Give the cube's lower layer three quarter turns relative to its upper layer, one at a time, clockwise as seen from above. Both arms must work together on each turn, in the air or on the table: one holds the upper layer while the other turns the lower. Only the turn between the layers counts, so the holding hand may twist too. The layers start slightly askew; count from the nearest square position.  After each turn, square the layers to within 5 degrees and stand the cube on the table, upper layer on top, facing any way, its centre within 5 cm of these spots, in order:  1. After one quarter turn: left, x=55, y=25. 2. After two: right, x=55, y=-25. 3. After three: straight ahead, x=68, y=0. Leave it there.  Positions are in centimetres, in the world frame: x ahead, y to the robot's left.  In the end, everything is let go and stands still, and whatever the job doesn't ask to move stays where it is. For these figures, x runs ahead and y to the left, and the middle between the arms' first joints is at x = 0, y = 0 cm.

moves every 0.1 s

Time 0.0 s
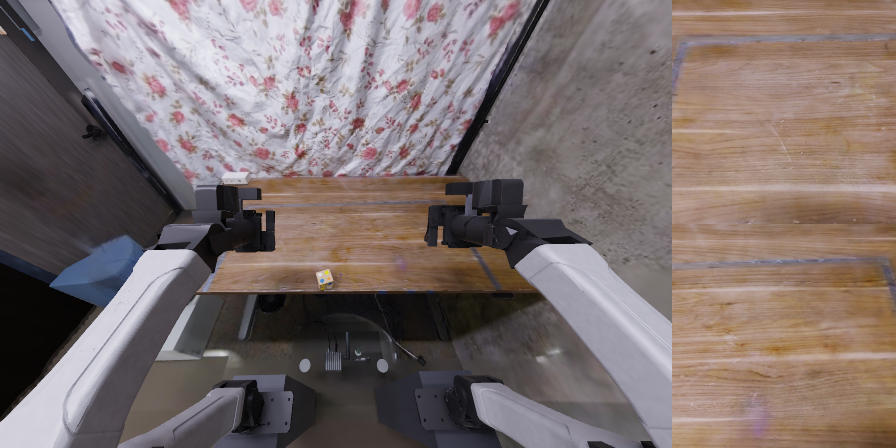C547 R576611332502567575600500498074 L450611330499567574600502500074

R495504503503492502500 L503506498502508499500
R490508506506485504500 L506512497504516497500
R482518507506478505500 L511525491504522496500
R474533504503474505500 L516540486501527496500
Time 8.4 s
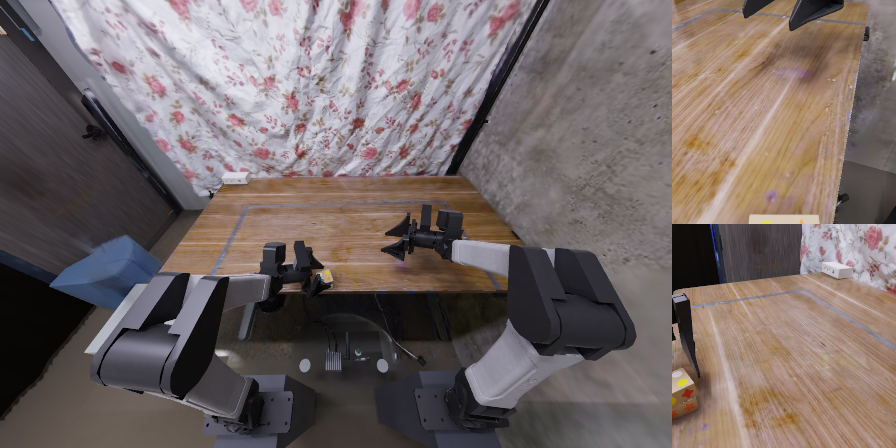C547 R544636350408518536537502593074 L495654326588535530532501405074

L500503501
hold
hold
L500498502
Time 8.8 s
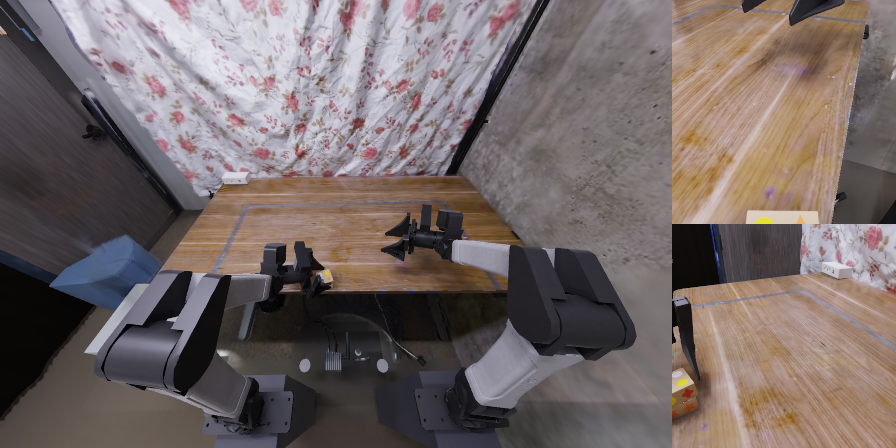C547 R544636350408518536537502593074 L495656326588536530532500405074

L500498502
L500498502
L500498502
L500498502
L500498502
L500498502
L500498502501500500460
L500498501501500500460
L500498501500500500471
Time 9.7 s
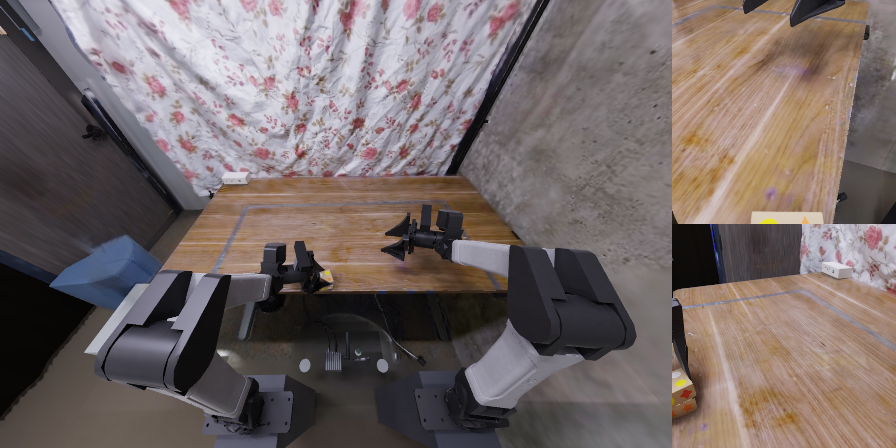C547 R544636350408518536537502593074 L495655326588536530532500405047

L500499501500500500484
L500499501500500500484
L500499500500500500484
R499500502493501504500 L500490499
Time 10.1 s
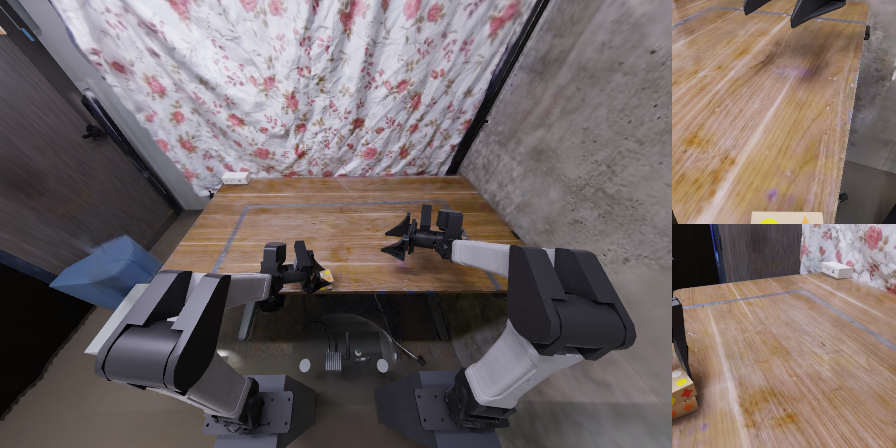C547 R544636350408518536537502593074 L495655327588536530532500405047

R499500503487502509500 L500481499
R498500506481502513500 L500468501
R497499505476502515500 L500457503504500499490
R495497506474502516500 L501453505506500499490
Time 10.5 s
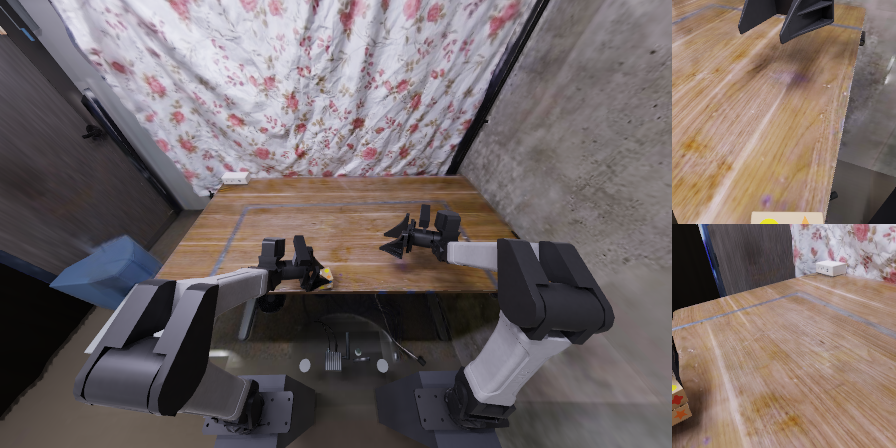C547 R544639352408514537539519590074 L495648326588537529532497405047

R494492510475502517500 L501455504505500499490
R494489513475502517500 L502463512498498494490
R493489513473501518500 L504468521492495489490
R492490513473500518500 L507476528485493485490
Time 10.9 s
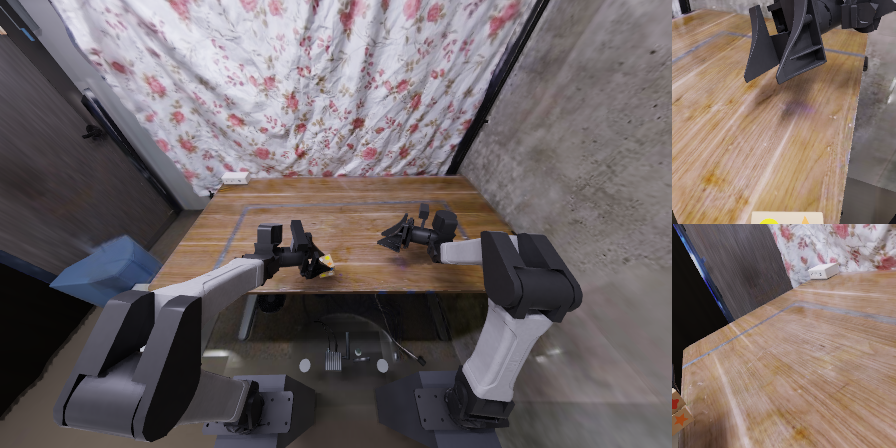C547 R543639357408507539538542582074 L496637332590532531534495406047

R492490513473500518500 L506487531480492483490
R492491513472500517500 L506495531476492482490
R492491513472501517500 L506496531474492481490
R490490515474501517500 L506495532473493481490
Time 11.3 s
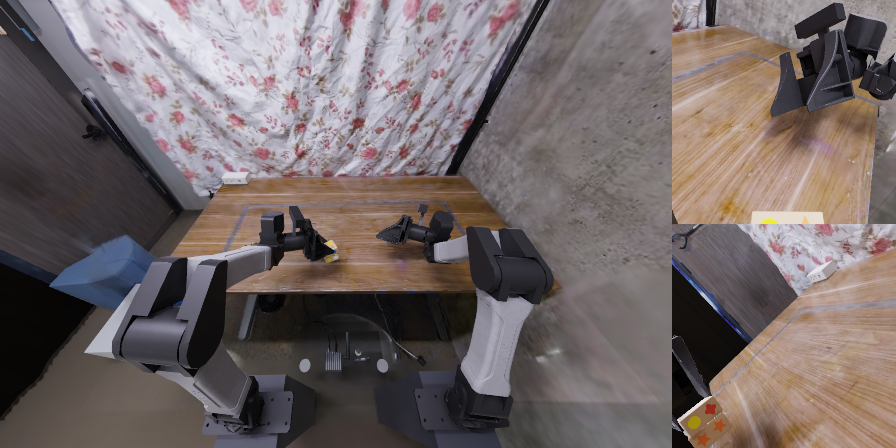C547 R541639361409501540531566569074 L499635345591522534539474412047

R489490515475501517500 L506495532473493480490
R489491517474502517500 L506496532473493480490
R489491517474502516500 L506497531471492480490
R490490518475503516500 L505499532471492481490
